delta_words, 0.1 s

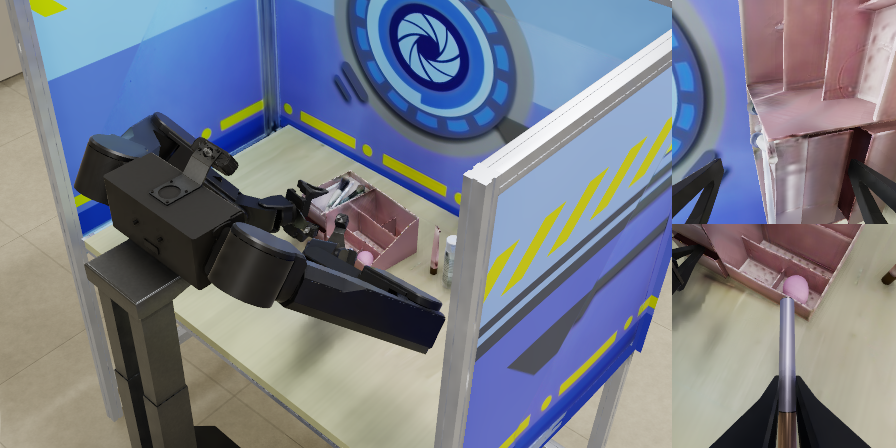R 10 1398 1566, 22 76 61, 94 0 -33, 12. L -42 1414 1802, 77 31 55, -24 95 -20, 97. Camera 1513, 0 63 78, 100 0 0

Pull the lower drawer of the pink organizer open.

R right 0 tipaway 0 close 7 L left 23 down 10 near 21 tipnear 2 cw 1 tipleft 2
